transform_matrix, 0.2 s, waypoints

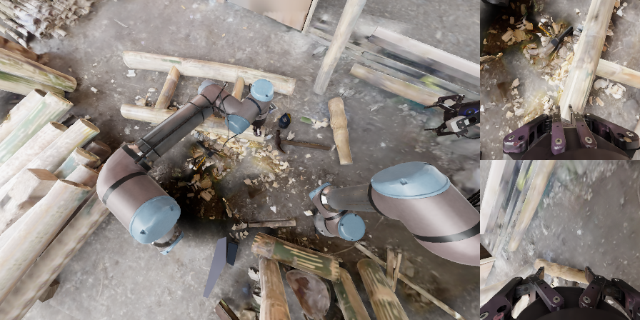R 466 -761 325, 31 17 -94, -94 -12 -33, 88. L 440 -41 205, -1 0 -100, 99 16 -1, 20. Camera 82 7 969, 25 3 -97, 5 -100 -2
right matrix: 0.165 -0.937 0.308 0.466 -0.978 -0.116 0.171 -0.761 -0.124 -0.329 -0.936 0.325; gripper: 0.088
left matrix: -0.158 0.987 -0.007 0.440 0.987 0.158 -0.004 -0.041 -0.003 -0.007 -1.000 0.205; gripper: 0.020

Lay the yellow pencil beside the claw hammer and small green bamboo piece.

right matrix: 0.165 -0.937 0.308 0.466 -0.978 -0.116 0.171 -0.761 -0.124 -0.330 -0.936 0.325
left matrix: -0.386 0.922 -0.005 0.436 0.922 0.386 -0.005 0.063 -0.003 -0.007 -1.000 0.171
